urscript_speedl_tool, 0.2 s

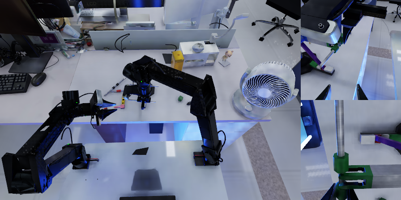R -33 698 450, 0 100 5, 10 -5 99, 13. L -177 666 392, 93 27 26, 27 0 -96, 28. Camera 835, -1 84 54, 100 1 0

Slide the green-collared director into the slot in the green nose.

speedl(in_tool([0.004, 0.025, 0.001, 0.00, 0.02, -0.03]), a=5) # right
rq_move(255) # right
speedl(in_tool([0.000, 0.000, 0.000, 0.00, 0.00, 0.00]), a=5) # left
rq_move(171) # left
